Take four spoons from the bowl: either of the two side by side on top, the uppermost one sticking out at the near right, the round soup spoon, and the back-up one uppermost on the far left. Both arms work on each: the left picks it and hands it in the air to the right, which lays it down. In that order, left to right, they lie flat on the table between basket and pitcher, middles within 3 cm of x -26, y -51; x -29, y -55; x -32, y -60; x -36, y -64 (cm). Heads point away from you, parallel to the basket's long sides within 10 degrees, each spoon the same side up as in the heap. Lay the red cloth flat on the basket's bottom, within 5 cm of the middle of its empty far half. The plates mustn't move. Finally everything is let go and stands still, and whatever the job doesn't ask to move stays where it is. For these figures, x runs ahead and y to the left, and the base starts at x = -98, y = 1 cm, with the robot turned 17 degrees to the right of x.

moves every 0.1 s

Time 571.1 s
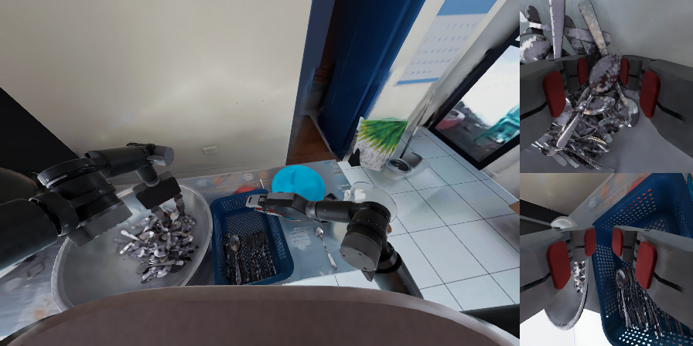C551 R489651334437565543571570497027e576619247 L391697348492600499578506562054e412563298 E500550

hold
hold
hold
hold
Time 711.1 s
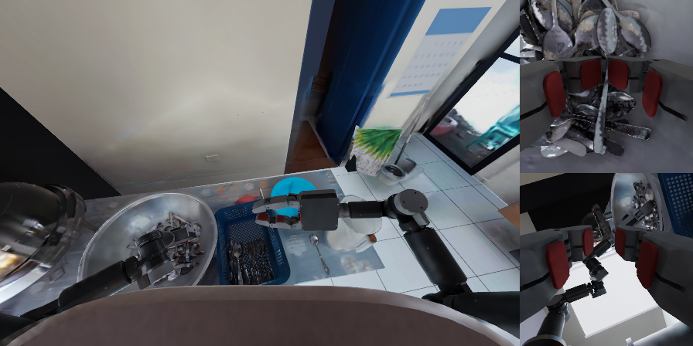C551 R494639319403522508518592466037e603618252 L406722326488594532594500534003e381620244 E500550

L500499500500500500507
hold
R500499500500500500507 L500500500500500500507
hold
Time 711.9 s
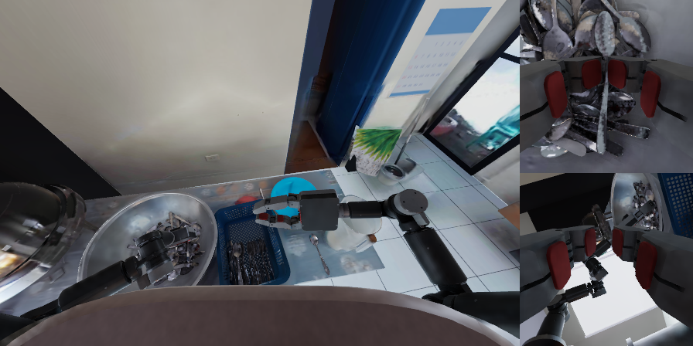C551 R494639319403522508518592466033e603618252 L406721326488594532594500534005e381620244 E500550

R500499500500500500505 L500499500500500500507
hold
L500500501500500500507
L500500500500500500505
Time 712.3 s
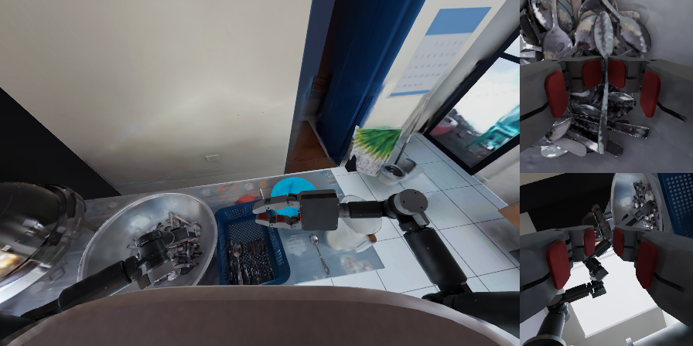C551 R494639319403522508518592466034e603618252 L406722326488594532594500534005e381620244 E500550

L500499500500500500507
L500500500500500500505
L500500500500500500506
L500500500500500500507
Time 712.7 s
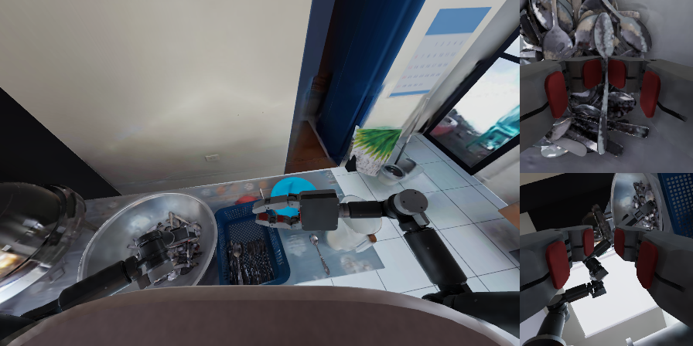C551 R494639319403522508518592466035e603618252 L406722326488594532594500534007e381620244 E500550

hold
L500499500500500500507
hold
L501500500500500500507
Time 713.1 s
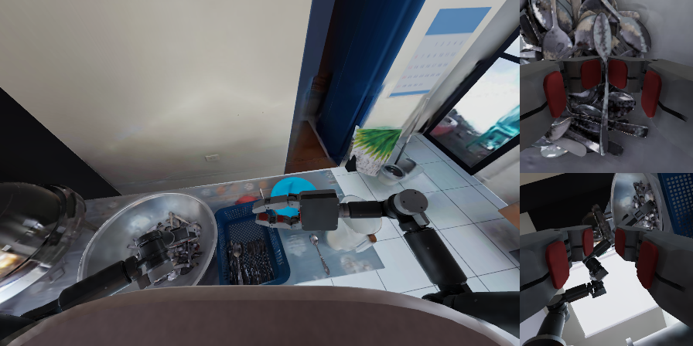C551 R494639319403522508518592466035e603618252 L406722326488594532594500534005e381620244 E500550

hold
L500499500500500500507
R500500500500500500506
L500500500500500500507
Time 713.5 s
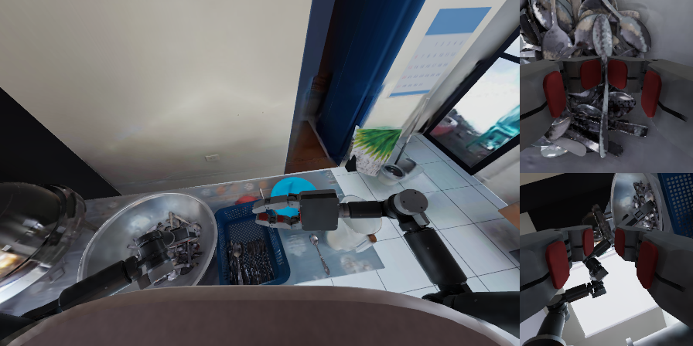C551 R494639319403522508518592466033e603618252 L406722326488594532594500534005e381620244 E500550

L500500500500500500506
L500499500500500500506
L500499500500500500505
L500500500500500500507
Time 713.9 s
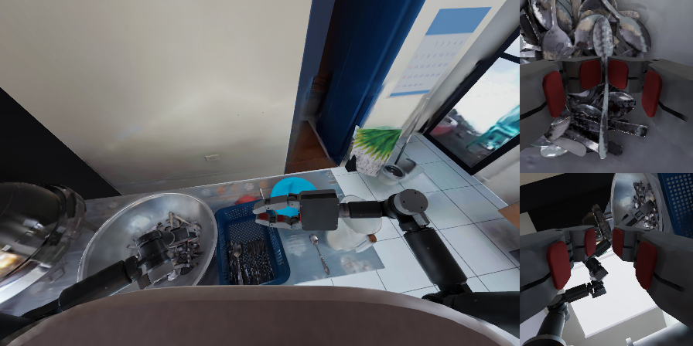C551 R494639319403522508518592466030e603618252 L406722326488594532594500534003e381620244 E500550

L500500500500500500506
L500499500500500500505
L500499500500500500507
L500500500500500500506
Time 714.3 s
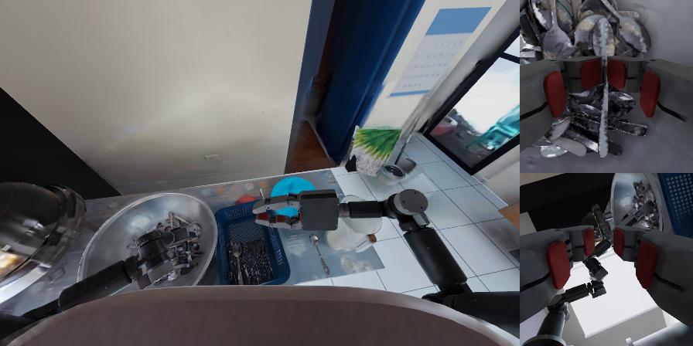C551 R494639319403522508518592466034e603618252 L406721326488594532594500534005e381620244 E500550

R500500500500500500505 L500500500500500500507
L500499500500500500505
L500500500500500500505
R500499500500500500507 L500500500500500500505
